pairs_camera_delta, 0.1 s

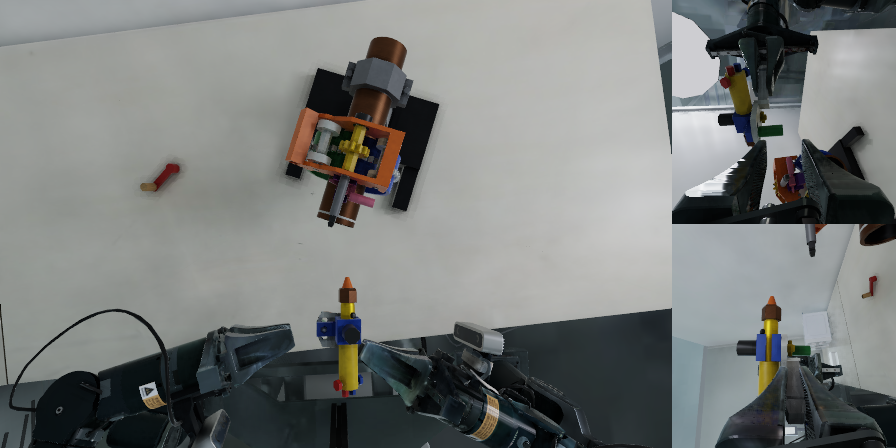R 42 151 400, -87 -49 -4, -11 12 99, 12. L -65 138 412, 95 -26 17, -14 11 98, 33. Camera 696, -1 -2 -100

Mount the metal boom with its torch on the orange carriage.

R: position x=-2 y=-2 z=-1 rotation rx=+0.1 ry=-0.7 rz=+0.3 grip=-12 | L: position x=+4 y=+2 z=-17 rotation rx=-0.2 ry=+1.4 rz=+0.3 grip=-1
